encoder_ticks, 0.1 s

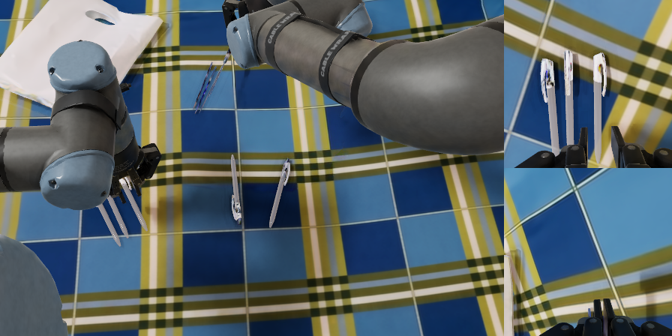R joints -69 -136 -77 -36 111 48, 778 -42 45, 19 46 -87, -34 -80 -50, 6. L joints -91 -101 -123 -47 90 -26, 457 160 39, 0 0 -100, 40 -91 0, 24. Camera 2 -2 844, 51 -5 -86, -9 -100 1
1267,506,1176,1635,3315,2592,6,1011,904,649,1514,3072,1757,24

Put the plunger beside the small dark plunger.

1263,508,1182,1628,3316,2588,0,1011,909,653,1506,3072,1757,24
